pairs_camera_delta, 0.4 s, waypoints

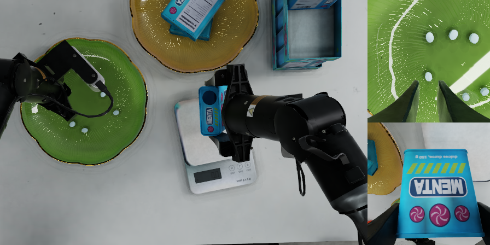R 53 -21 657, -41 -10 90, 8 99 15, 79. L -236 -62 763, 5 0 100, 68 73 -3, 19. Camera 805, -2 0 -100

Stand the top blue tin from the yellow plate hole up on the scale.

R: position x=+1 y=+26 z=+2 rotation rx=-5.9 ry=-9.6 rz=+8.6 grip=-6 | L: position x=+0 y=+0 z=+0 rotation rx=+0.3 ry=+0.5 rz=+0.1 grip=+1
